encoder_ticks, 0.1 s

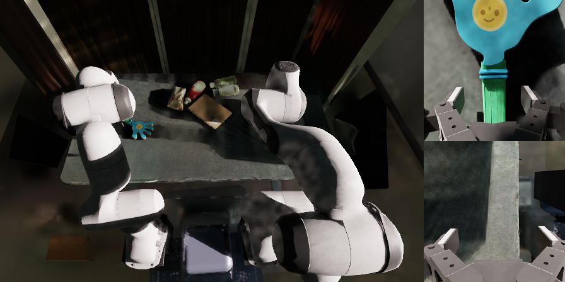R joints 0 -39 0 -154 1 111 45, 318 -244 284, -6 1 -100, -100 0 6, 85. L joints 9 31 8 -117 -7 148 98, 566 428 25, 0 0 -100, -85 52 0, 64. Camera -199 -26 1104, 50 -1 -86, -1 -100 0
2050,1599,2051,291,2059,3316,2562,85,2154,2402,2137,713,1966,3733,3168,64

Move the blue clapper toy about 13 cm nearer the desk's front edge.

2050,1599,2051,291,2059,3316,2562,85,2155,2402,2136,713,1966,3733,3168,60
